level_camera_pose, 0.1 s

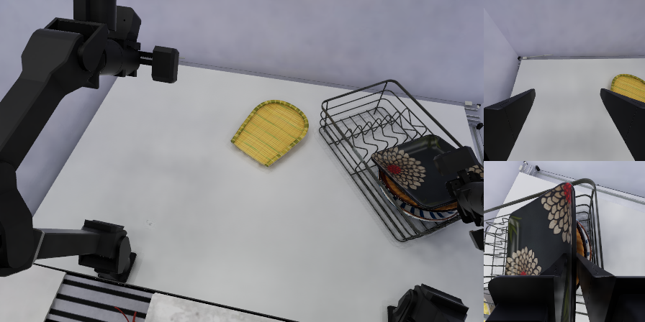R 452 570 288, 33 83 46, 34 35 -88, 8. L -199 426 527, 15 64 75, 98 1 -20, 86. Camera 709, 0 84 55, 100 -1 0
R613643322533583546534535412008 L450606382515564575598501480086

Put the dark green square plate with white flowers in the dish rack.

R613647321536586536535523409000
